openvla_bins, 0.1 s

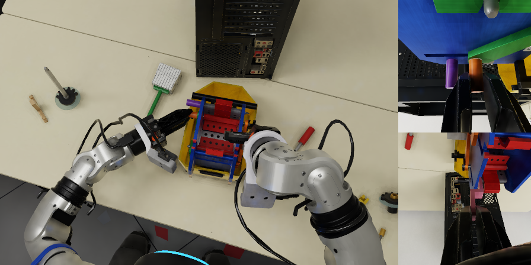R 93 5 692, -3 -24 97, -100 -8 -5, 4. L -24 -36 843, 86 -48 16, 0 33 95, 12. Camera 942, 0 -32 -95

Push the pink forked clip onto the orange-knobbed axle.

128 125 134 126 128 129 0 128 128 128 128 128 128 0
